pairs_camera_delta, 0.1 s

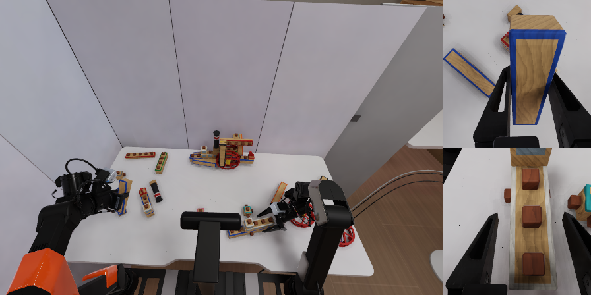R 167 316 763, -86 47 20, -22 -70 68, 59. L -364 168 680, 18 1 98, 95 24 -18, 31. Camera 808, 4 -69 -72

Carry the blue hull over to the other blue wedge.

R: position x=-5 y=+2 z=-1 rotation rx=+0.2 ry=-0.1 rz=-0.2 grip=-4 | L: position x=+0 y=+0 z=+0 rotation rx=+0.0 ry=+0.0 rz=+0.1 grip=-31
